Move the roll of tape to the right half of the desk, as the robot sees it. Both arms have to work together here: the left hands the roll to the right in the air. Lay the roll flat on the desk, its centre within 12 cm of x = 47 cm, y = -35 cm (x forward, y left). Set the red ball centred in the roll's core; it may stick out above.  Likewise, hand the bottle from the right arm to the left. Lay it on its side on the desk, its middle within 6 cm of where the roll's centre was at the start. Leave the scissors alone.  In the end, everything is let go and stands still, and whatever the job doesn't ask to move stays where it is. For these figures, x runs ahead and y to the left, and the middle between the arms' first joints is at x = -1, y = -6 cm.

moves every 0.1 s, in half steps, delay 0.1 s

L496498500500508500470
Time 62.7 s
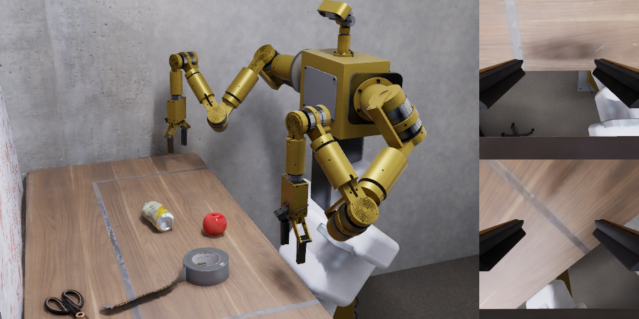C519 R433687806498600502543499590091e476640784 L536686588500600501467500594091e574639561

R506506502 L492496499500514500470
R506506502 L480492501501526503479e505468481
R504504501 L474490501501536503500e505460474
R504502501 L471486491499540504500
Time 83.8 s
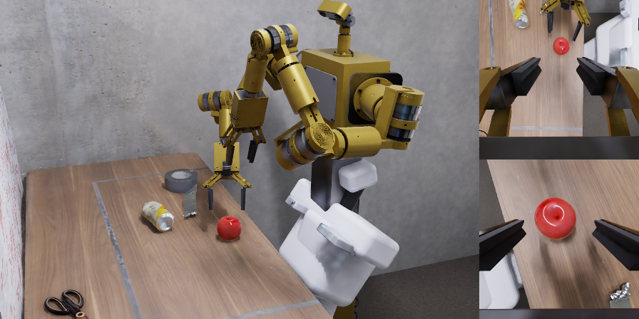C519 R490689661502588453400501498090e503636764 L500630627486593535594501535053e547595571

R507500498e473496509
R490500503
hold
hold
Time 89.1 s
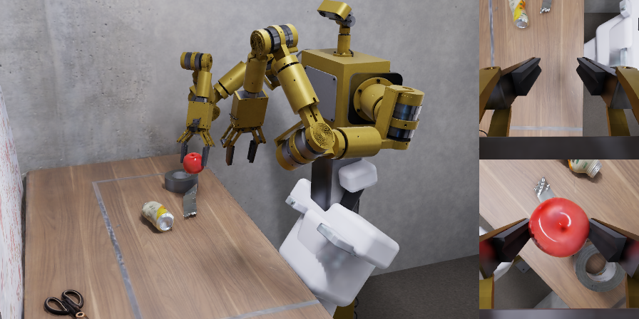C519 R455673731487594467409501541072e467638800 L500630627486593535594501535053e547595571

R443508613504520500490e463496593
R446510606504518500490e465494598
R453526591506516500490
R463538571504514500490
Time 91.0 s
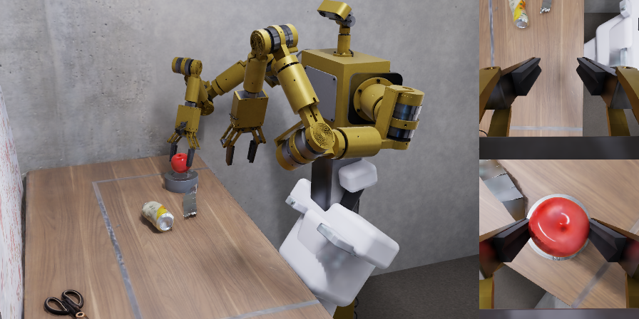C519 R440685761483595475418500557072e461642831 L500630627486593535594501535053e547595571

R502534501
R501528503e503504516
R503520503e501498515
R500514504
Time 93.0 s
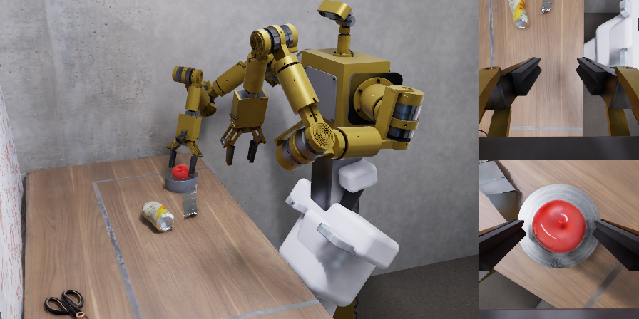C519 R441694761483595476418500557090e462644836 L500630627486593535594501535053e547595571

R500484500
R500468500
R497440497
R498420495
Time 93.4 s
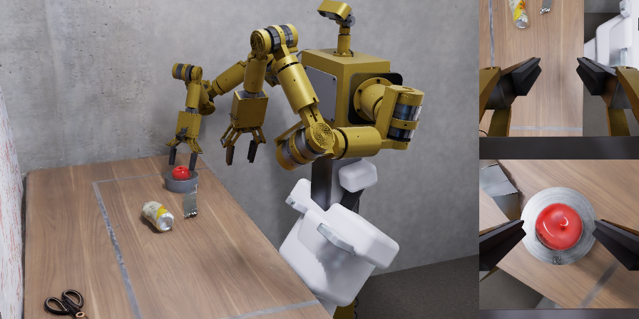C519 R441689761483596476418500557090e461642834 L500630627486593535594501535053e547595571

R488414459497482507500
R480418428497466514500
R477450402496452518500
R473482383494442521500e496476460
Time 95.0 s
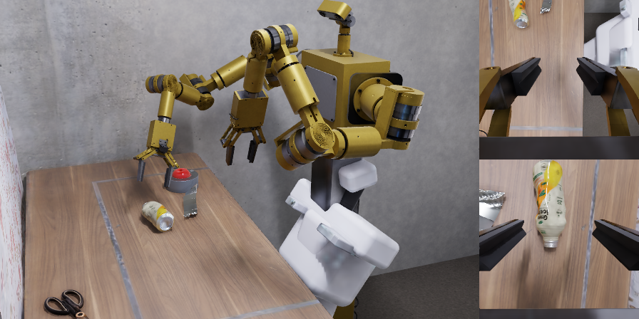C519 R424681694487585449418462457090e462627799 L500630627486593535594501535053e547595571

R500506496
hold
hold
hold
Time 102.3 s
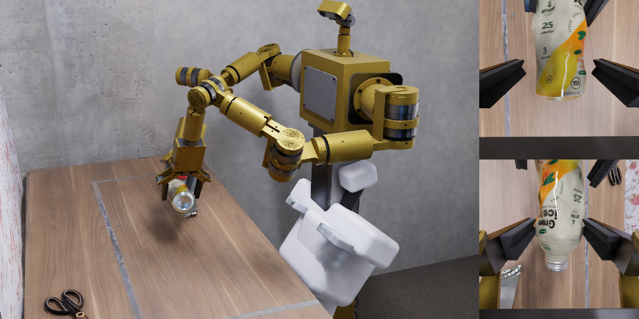C519 R448668660477584451414459469065e481613769 L454669645479592533593509535090e533607597

L500500500500500500486
L500500500500502500486
L500500500500500500486
L500500500500500500486
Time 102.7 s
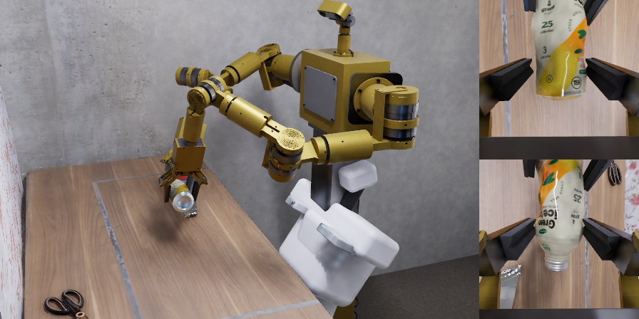C519 R448668660477584451414459469065e481613769 L454669645479592533594509534071e533607597

L500502500500500500486
L500500500500500500486
L500500500500500500486
L500500500500500500486
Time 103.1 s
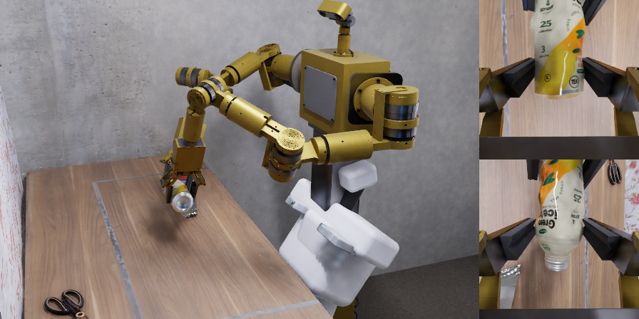C519 R448668661477584451415459469065e481613769 L454669645479592533594509534061e533607597

L500500500500500500493
L500500500500500500493
L500500500500500500493
hold
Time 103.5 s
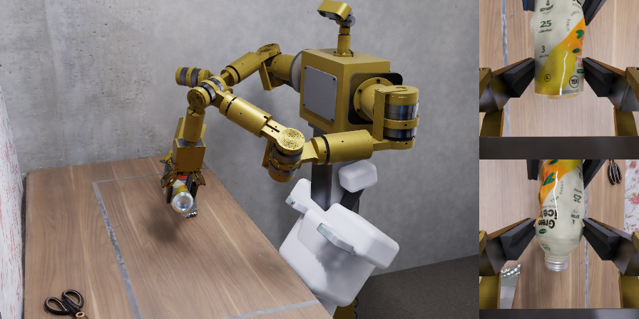C519 R448668661477584451415459469065e481613769 L454669645479592533594509534061e533607597

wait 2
R500500500499500502527
R500500500499500502527
R500500500500500500521
R500500500500500500505
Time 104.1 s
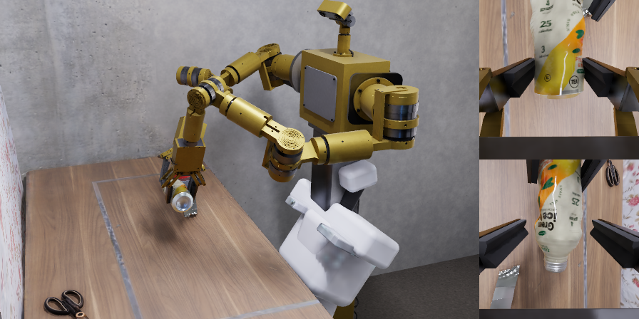C519 R448667660477584450415458469088e481614769 L454669645479592533594509534061e533607597

R499500502
hold
hold
R504490506
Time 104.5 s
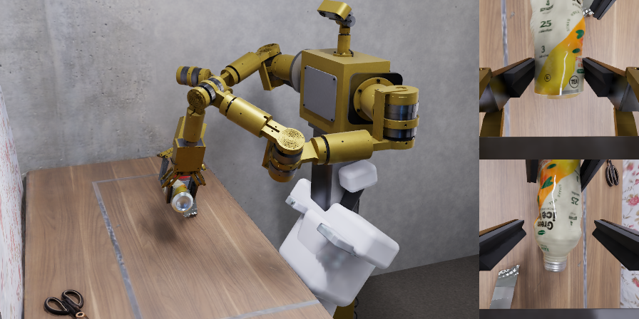C519 R448667660476584450415457469090e481614769 L454669645479592533594509534061e533607597

R507480511
R509462522
R512448532
R508438548 L507500488
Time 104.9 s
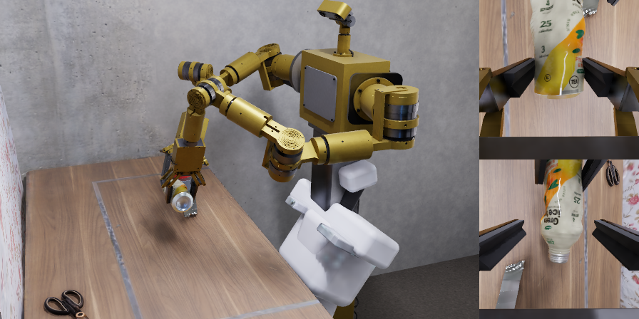C519 R450662664477584451415459469090e479614771 L454669645479592533594509534061e533607596

R505434562 L514500475
R492450574 L522502453501496498490
R483464581 L530502437501496496490
R478482577 L539500419501496496490
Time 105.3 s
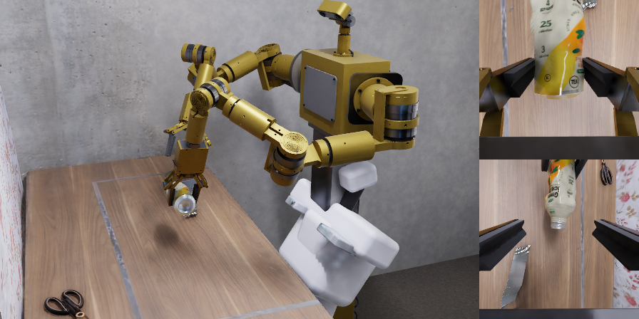C519 R451650677477584450415458468090e473613776 L457669639480592532593508535061e535609591

R477490568 L543500407501494496490
R483496551 L549506399501492496490
R485498539 L550510395502492494490
R491500524 L550526395502494494490
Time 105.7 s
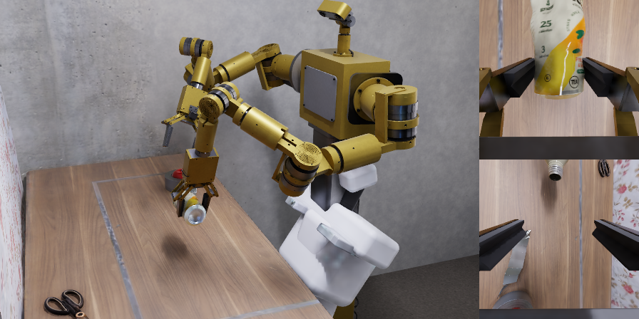C519 R448648689476583450415457469090e467616784 L466670621481593533592505538061e543612578

R493500514e499510504 L549540399501494496490
R498500506e503508497 L546558411501494496490
L539570423501494496490
L531576441
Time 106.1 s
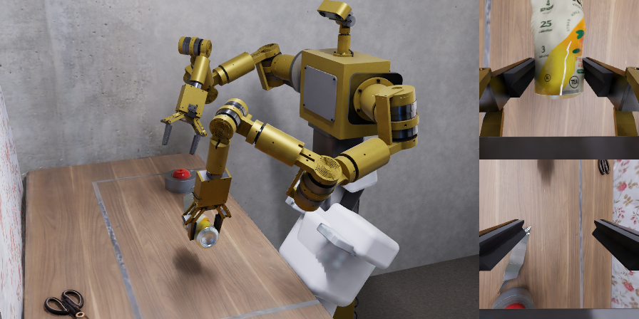C519 R447648692476584450415458469090e466617785 L476679602483593533591502541061e553617568

L525576456
L519568471
L514558480
L509544486
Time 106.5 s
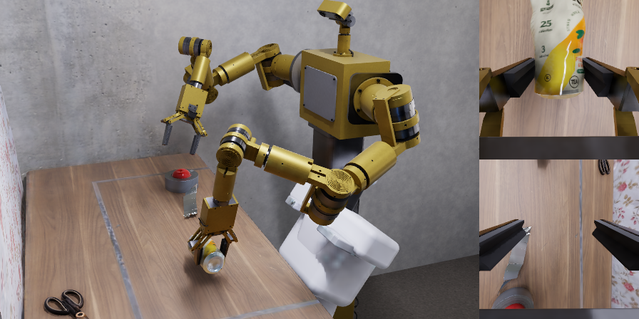C519 R447648692476584450415458469090e466617785 L480693594483593533591501542061e559624564

L508536490
L505526493
L504520495
L503514497
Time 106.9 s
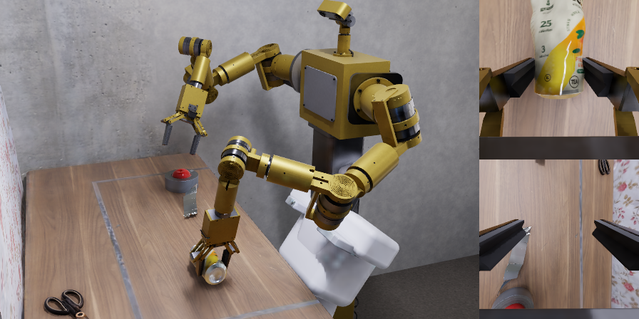C519 R447648692476583450415458469090e466617785 L481699593483593534591501542061e561626564

L503510499
L501508498
L501506498
hold
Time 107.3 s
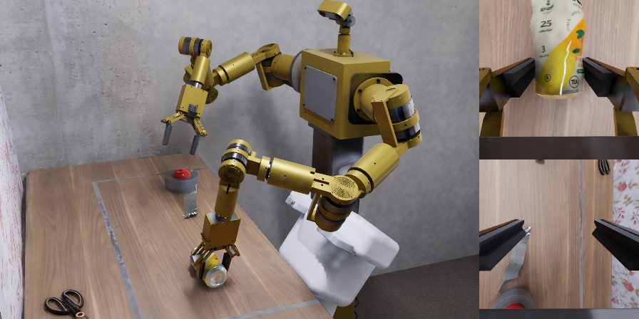C519 R447648692476583450415457469090e466617785 L481701592483593534591501542061e562627564

hold
hold
hold
L500500500501500498530
L500500500501500498530
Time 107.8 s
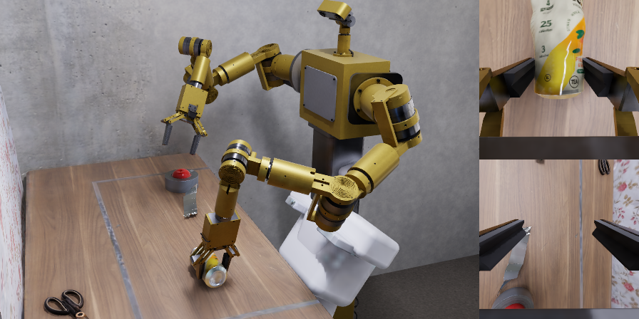C519 R447648692476583450415457469090e466617785 L481701592483593534591501542064e562627564

L499500502500500500524
L499500502500500500507
hold
hold
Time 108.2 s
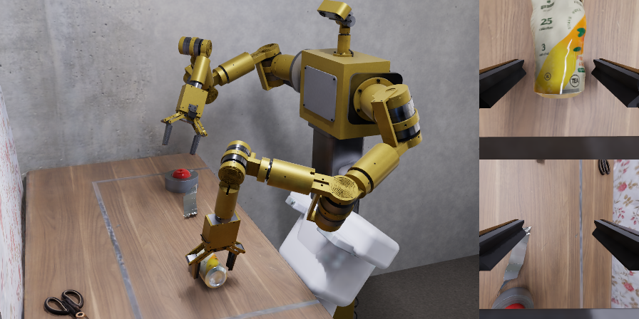C519 R447648692476583450415457469090e466617785 L481702591483593534591501542090e562627564

hold
L502488494
L505478491
L506458485
L508442478
L508426473
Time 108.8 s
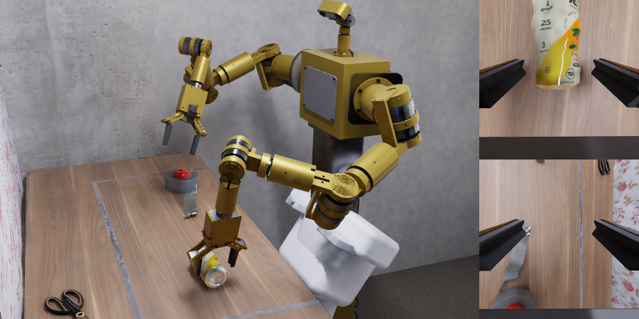C519 R447648692476583450415457469090e466617785 L483696589485593534591500542090e562625563

L509418469
L507424470
L505432476
L504448482
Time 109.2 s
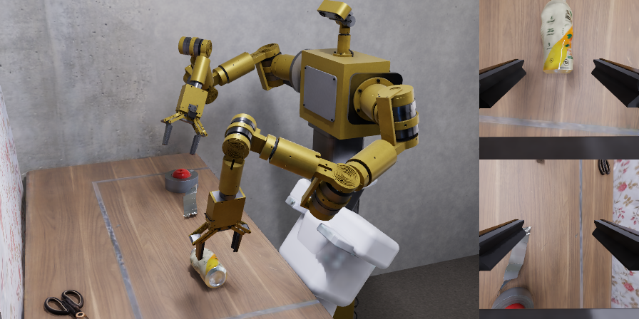C519 R447648692476583450415457469090e466617785 L485681584485593533591500542090e561618561

L502462488
L501478492
L500486494
L499492497
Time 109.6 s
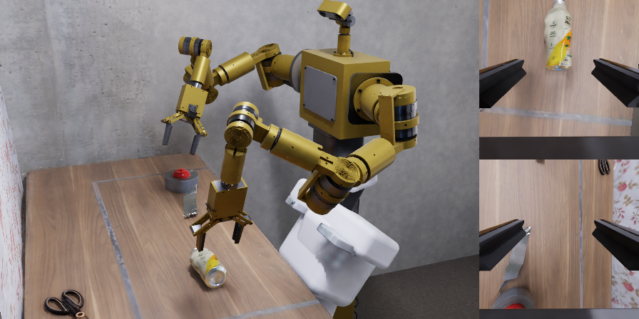C519 R447648692476583450415457469090e466617785 L486675582484593533591501542090e561614560

hold
hold
hold
hold
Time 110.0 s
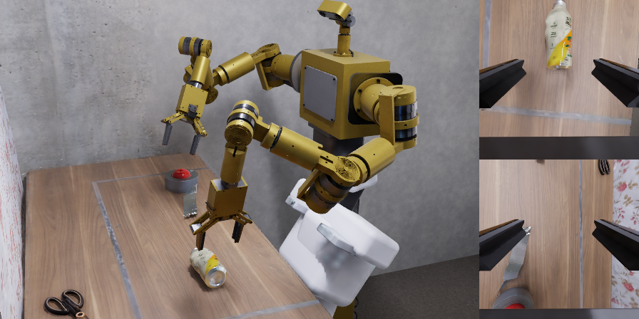C519 R447648692476584450415458469090e466617785 L485674581484593533591501542090e561614560

hold
hold
hold
hold
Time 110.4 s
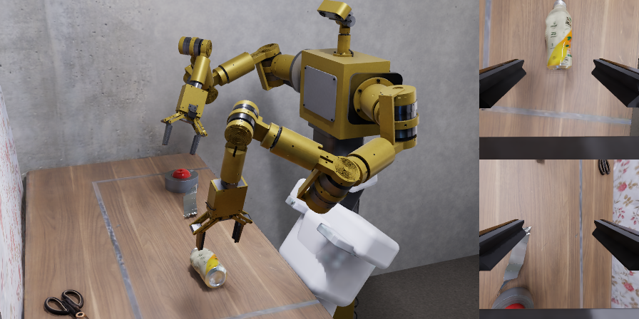C519 R447648692476584450415457469090e466617785 L485674581484593533591501542090e561614560

hold
hold
hold
hold
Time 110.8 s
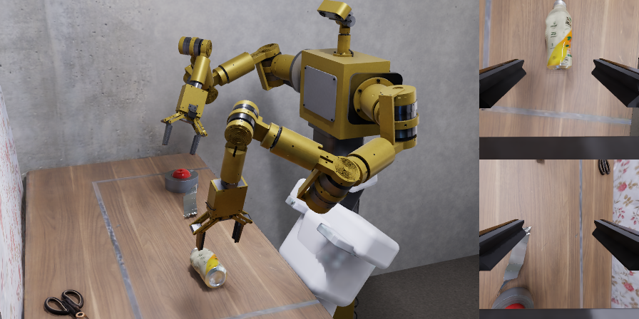C519 R447648692476584450415457469090e466617785 L485674581484593533591501542090e561614560

hold
hold
hold
hold
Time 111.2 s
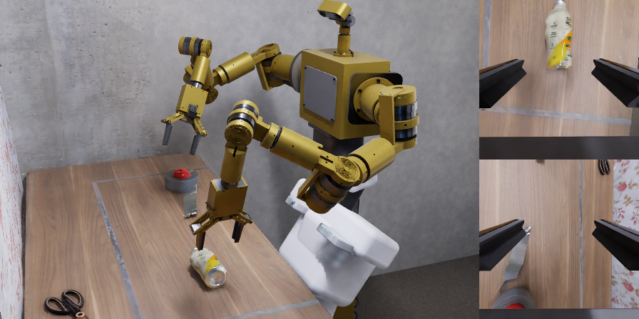C519 R447648692476584450415458469090e466617785 L485674581484593533591501542090e561613560

done
